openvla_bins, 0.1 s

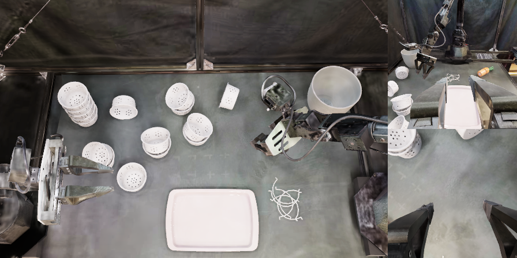R 177 15 970, -46 9 88, 73 -53 43, 65. L -157 91 693, 100 -2 4, 4 89 -46, 29. Camera 955, -1 -40 -92

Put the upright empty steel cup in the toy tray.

128 128 128 128 128 128 255 128 128 136 126 114 128 109
